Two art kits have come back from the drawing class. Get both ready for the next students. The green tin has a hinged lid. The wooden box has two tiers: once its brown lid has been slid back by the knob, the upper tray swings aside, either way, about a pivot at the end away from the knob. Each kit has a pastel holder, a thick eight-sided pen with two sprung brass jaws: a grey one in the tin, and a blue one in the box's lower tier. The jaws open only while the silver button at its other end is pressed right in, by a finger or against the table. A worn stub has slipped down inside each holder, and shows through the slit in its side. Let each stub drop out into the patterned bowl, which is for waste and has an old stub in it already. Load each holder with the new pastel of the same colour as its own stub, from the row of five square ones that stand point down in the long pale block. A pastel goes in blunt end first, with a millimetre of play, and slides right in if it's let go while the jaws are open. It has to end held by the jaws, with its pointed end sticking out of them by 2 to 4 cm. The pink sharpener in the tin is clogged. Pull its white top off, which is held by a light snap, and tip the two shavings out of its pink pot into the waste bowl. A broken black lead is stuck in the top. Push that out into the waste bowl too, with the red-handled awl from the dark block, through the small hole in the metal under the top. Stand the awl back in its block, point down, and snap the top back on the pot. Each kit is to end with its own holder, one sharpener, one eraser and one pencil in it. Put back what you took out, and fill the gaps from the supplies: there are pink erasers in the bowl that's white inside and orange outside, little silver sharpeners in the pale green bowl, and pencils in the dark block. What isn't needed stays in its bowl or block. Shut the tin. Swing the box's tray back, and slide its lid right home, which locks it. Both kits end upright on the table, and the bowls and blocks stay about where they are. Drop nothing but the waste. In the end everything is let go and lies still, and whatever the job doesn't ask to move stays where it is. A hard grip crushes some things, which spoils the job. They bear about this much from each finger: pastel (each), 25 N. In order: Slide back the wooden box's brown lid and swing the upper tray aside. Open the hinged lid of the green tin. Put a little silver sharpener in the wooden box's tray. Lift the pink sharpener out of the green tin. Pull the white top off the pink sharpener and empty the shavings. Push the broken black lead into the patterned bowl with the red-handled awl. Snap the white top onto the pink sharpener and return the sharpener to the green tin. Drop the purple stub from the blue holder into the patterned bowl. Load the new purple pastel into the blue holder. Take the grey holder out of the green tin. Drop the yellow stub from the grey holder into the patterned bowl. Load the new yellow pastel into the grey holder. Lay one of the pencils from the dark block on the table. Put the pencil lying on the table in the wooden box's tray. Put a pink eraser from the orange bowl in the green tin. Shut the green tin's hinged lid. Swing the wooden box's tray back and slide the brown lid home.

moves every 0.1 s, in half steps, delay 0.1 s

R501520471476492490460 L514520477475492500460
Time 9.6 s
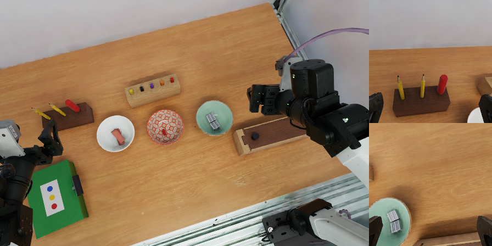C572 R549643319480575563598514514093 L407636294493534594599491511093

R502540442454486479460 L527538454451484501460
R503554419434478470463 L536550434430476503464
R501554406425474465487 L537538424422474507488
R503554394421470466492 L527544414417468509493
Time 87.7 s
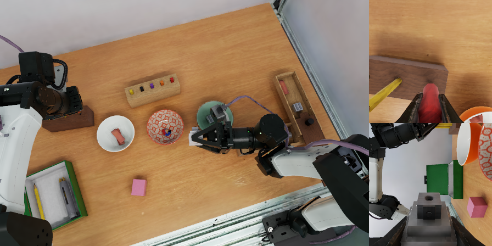C572 R502651287400501496501600499036 L414662315489595529595501531017

L494510519506500502490
L494510519506500502490
L494510519506500502490
L494508519506500500490
L494506519506500500490
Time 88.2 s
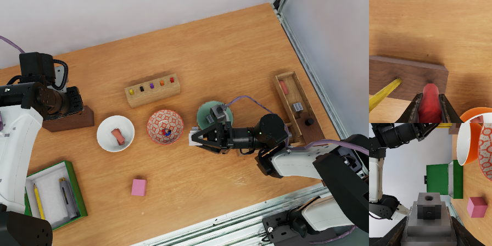C572 R502651287400501496501600499036 L414663315489595529595501531017

L495504517506500502490
L498502514
L499498510
L498498506
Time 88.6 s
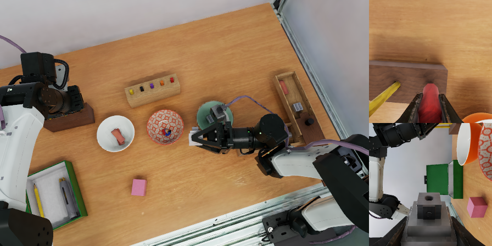C572 R502651287400501496501600499036 L414664317489594531595500531017

hold
hold
L500498500500502500519
L500498500500502500519
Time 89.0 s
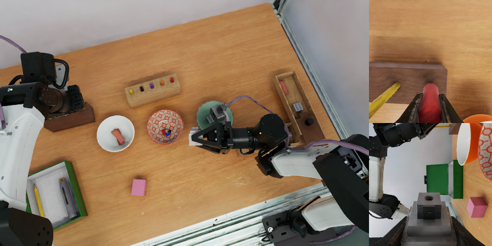C572 R502651287400501496501600499036 L414664317489594532595500531017

L500498500500502500516
L501496496
L502492494
L502492494
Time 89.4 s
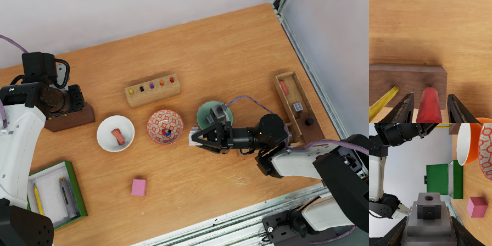C572 R502651287400501496501600499036 L414665318489594532595500530034

L502490494
L500486494
L500456494
L499424496
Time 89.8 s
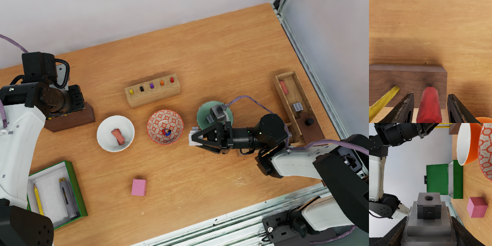C572 R502651287400501496501600499036 L414664318489594532595501530034

L519414474496502499500
L541430446488506498500
L573478395472512497500
L600484366468518496500
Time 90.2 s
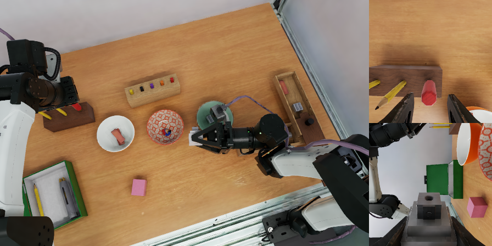C572 R502651287400501496501600499036 L415654317490594532596501529034

L615488350470522495500
L613490349474522496500
L607510356474520496500
L603526361472518495500
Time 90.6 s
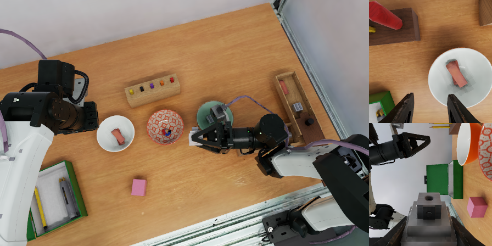C572 R502651287400501496501600499036 L433654297494598519599503515034

L602542365472516495520
L600550364473514493520
L597556367475512494513
L595560375477510493500
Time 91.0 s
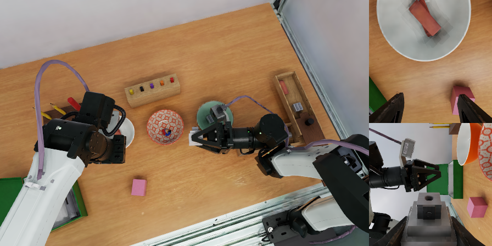C572 R502651287400501496501600499036 L450662277496600504600504500053

L572556412485504493500
L548552442491498495500
L526536471497492495500
L514526483501492496500
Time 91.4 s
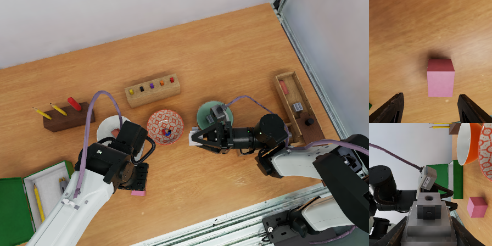C572 R502651287400501496501600499036 L461671263497600494600502492053

L508514488501492496500
L506506489501494496500
L504500489499494497500
L502498488499494497500
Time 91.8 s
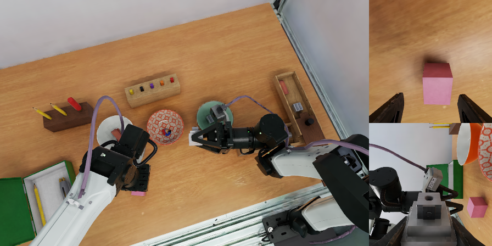C572 R502651287400501496501600499036 L462674263498600495600501493053

L502498486498494499500
L502498486498494499500
L502498488
L501498490
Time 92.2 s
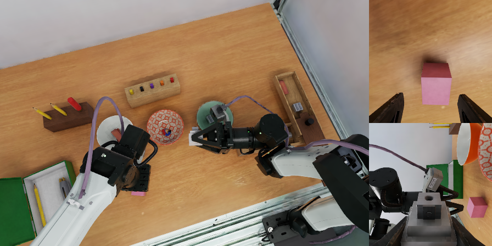C572 R502651287400501496501600499036 L462674263499600495600501495053

L500496494
L499498496
hold
hold
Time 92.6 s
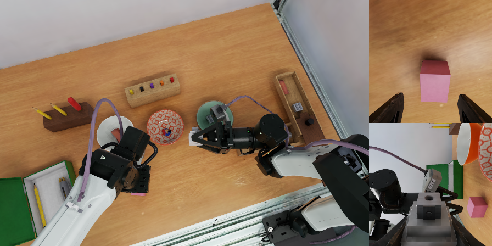C572 R502651287400501496501600499036 L462674262499600495600500496053

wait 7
L499500497
L498496499
L498496499
L500496500
L499496502
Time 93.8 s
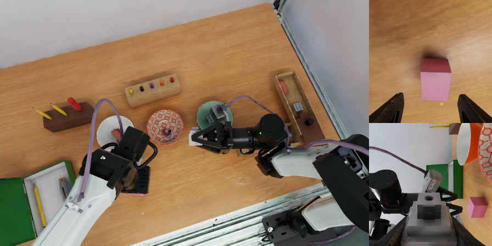C572 R502651287400501496501600499036 L462674261499600494600501496053

L501496504
L501496504
L501496504
L501496504
L501496504
L501496504
L501496504
L501496504
L501496504
L501496504
L501496504
L501498504
hold
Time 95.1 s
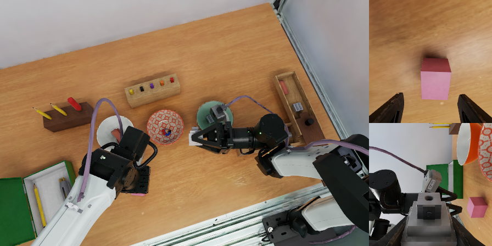C572 R502651287400501496501600499036 L462673261499600494600501496053

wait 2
L506512500501502498509
L513524500503502499509
L513534500503502499506
L511546499
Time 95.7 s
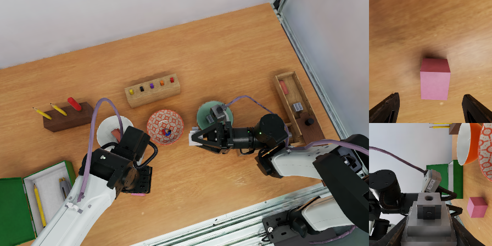C572 R502651287400501496501600499036 L463673262499600495600501496061

L504556499
L502558501
L503560499
L502558501
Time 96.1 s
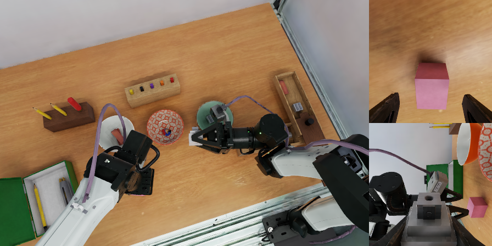C572 R502651287400501496501600499036 L463677261500600496600500495062

L503554499
L503546499
L499544496
L499544491
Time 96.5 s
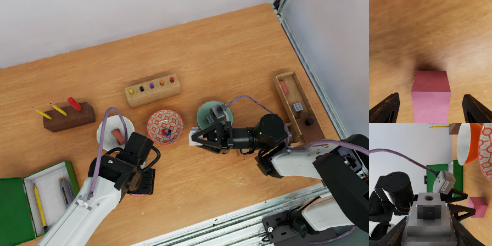C572 R502651287400501496501600499036 L464681262500600497600500495062

L497548489493500502500
L498548487493500502500
L499542489
L499536489
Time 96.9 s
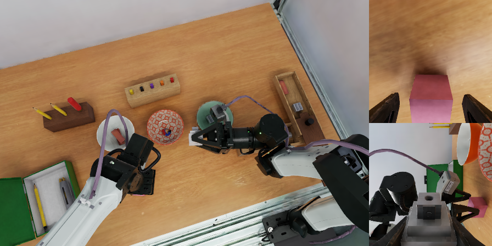C572 R502651287400501496501600499036 L463684261500600497600500495062

L499530491
L499528491
L499526491
L499516496
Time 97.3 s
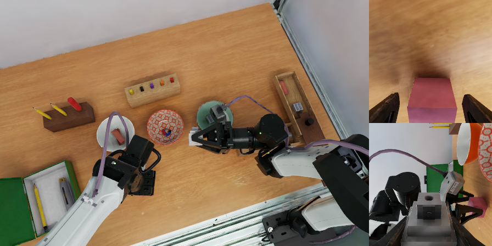C572 R502651287400501496501600499036 L463686261499600495600500495062

L503506499
hold
hold
hold
